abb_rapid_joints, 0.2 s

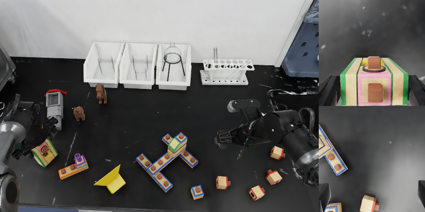R joints 14 95 -79 6 57 0, 377 -181 185, 40 16 -90, 24 -97 -7, 88. L joints 14 110 -82 14 61 -54, 374 441 93, 10 24 -97, 89 -45 -2, 63. Camera -1 24 766, 65 3 -76, 5 -100 0
T_ROB_R: MoveAbsJ [14.0,94.8,-79.1,5.8,56.6,0.4], vmax, fine, tool0;
T_ROB_R: g_MoveTo 87.6;
T_ROB_L: MoveAbsJ [14.1,109.7,-82.3,14.1,61.5,-54.5], vmax, fine, tool0;
T_ROB_L: g_MoveTo 63.1;

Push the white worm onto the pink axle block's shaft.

T_ROB_R: MoveAbsJ [11.5,97.5,-82.3,8.9,55.4,8.8], vmax, fine, tool0;
T_ROB_R: g_MoveTo 81.2;
T_ROB_L: MoveAbsJ [14.2,108.4,-83.6,13.9,62.9,-53.6], vmax, fine, tool0;
T_ROB_L: g_MoveTo 22.1;
